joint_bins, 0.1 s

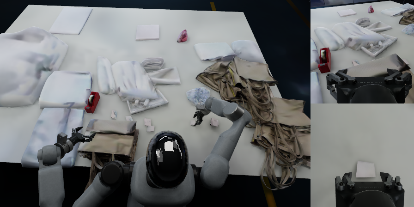R joints 33 61 -127 64 60 6 -44, 540 -297 26, 0 24 -97, 100 2 1, 73. L joints 142 -54 -114 -121 -52 34 53, 295 467 320, 76 -30 -58, -37 -93 0, 102. Camera -155 41 1343, 55 1 -84, 3 -100 2

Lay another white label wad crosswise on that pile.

127 128 128 127 128 128 129 182 128 128 128 128 128 128 128 255
